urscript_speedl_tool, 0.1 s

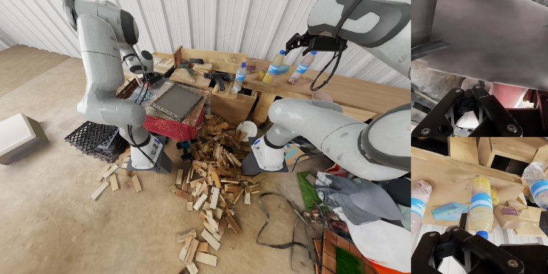R 453 318 662, 0 88 48, -100 -2 4, 88. L -543 695 981, -44 83 35, -65 -2 -76, 50. Camera 718, 0 87 49, 100 0 0

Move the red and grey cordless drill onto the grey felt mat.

speedl(in_tool([0.000, 0.000, 0.000, 0.00, 0.00, 0.00]), a=5) # right
rq_move(0) # right
speedl(in_tool([0.016, 0.007, 0.009, 0.00, 0.00, 0.00]), a=5) # left
rq_move(0) # left
